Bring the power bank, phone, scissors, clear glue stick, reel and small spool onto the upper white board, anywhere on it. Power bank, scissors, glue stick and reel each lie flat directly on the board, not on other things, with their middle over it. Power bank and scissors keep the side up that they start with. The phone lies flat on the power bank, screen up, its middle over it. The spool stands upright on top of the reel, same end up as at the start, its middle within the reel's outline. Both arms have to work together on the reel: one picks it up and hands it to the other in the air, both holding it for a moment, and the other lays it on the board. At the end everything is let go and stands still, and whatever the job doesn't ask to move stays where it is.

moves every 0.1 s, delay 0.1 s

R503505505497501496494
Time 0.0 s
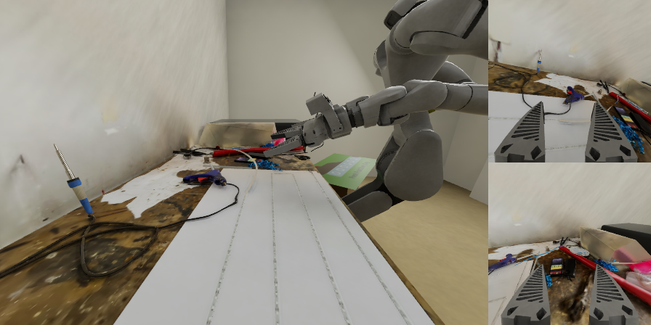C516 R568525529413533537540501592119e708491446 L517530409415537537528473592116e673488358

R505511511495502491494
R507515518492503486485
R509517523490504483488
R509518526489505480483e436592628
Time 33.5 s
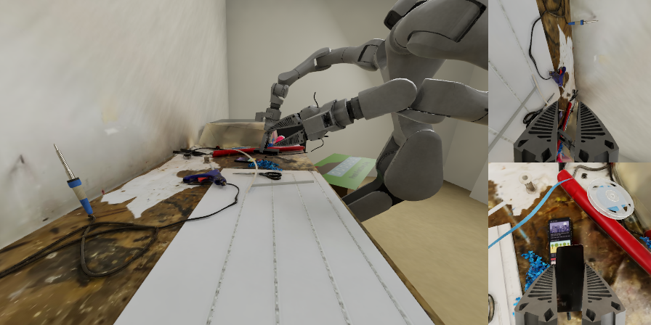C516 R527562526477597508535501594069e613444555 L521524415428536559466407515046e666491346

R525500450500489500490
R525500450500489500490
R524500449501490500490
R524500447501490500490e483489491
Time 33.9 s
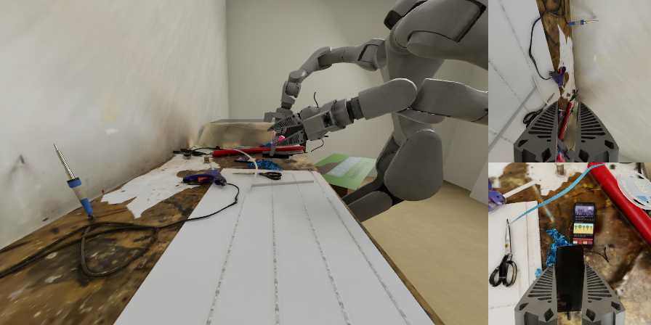C516 R538561505477597505521500598068e612442554 L521524415428536559466407515046e666491346

R524500445500489500490e478486488
R525500446500489500490
R525500446500489500490
R526501445500489500490
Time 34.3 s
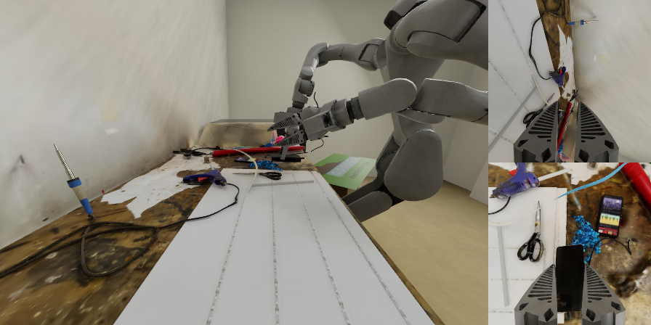C516 R547560483475597501506500600068e603439549 L521524415428536559466407515046e666491346

R528503445500489499490e465491473
R527505448500490499490e464489468
R523505452501490500490
R516515468500493500490
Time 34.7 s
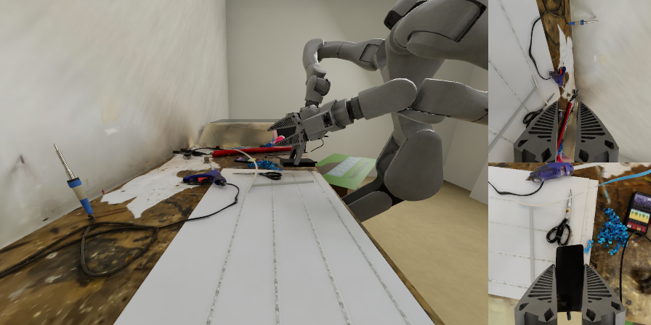C516 R556561462475597498491500600068e592438539 L521524415428536559466407515046e666491346

R512527483500496499490
R506524494e485499481
R503517497e488488482
R497509500
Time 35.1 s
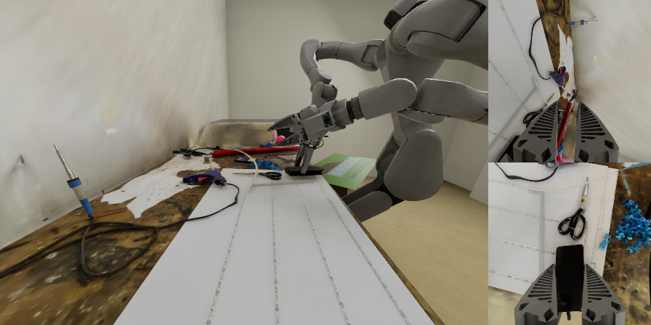C516 R560569458477597497488501599068e585439533 L521524415428536559466407515046e666491346

R498508501
R500506501e496494493
R501504500e497494493
hold
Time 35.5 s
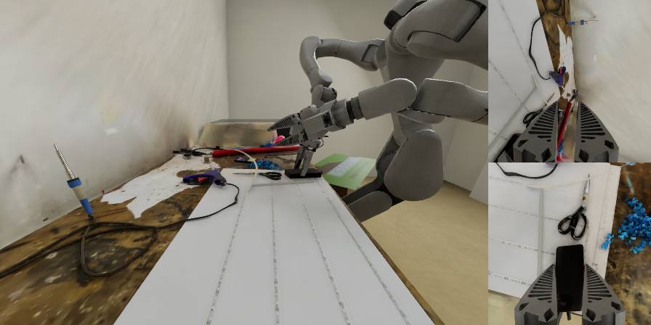C516 R559571458476597497488500599068e583437530 L521524415428536559466407515046e666491346

R500501502
R500501501
R500502501
R500502501
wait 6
R501500500500500500521
R501500500500500500521
